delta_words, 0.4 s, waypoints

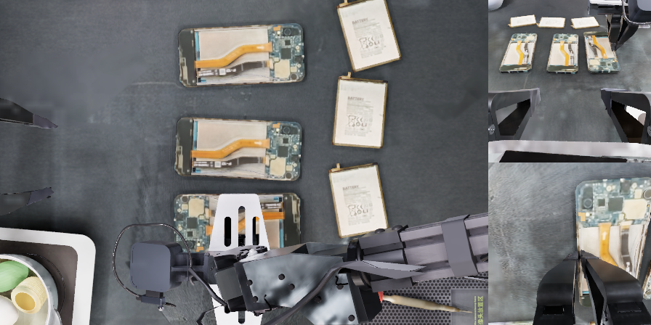R -25 845 -91, -14 99 0, 1 0 100, 1. L -229 754 20, 87 50 0, 0 1 -100, 63. Camera 865, -2 100 2, 100 2 0

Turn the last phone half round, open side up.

R left 8 up 19 near 2 tipnear 1 tipleft 2 close 1 L right 0 open 1
